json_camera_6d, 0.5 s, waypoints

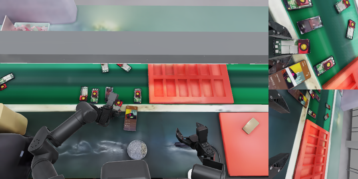R 286 191 1170, -24 -47 85, 96 -24 14, 108. L -122 127 1358, 18 -3 98, 91 38 -15, 50. Camera 1334, 1 -41 -91
{"right": {"position": [0.286, 0.191, 1.170], "rotation": [-0.134, -0.851, -0.508, 0.962, -0.235, 0.140], "gripper": 0.108}, "left": {"position": [-0.122, 0.127, 1.358], "rotation": [0.367, -0.925, -0.099, 0.913, 0.379, -0.152], "gripper": 0.050}}

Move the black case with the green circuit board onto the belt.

{"right": {"position": [0.286, 0.191, 1.170], "rotation": [-0.134, -0.851, -0.508, 0.962, -0.235, 0.140], "gripper": 0.108}, "left": {"position": [-0.100, 0.068, 1.396], "rotation": [0.129, -0.989, -0.072, 0.990, 0.133, -0.045], "gripper": 0.039}}
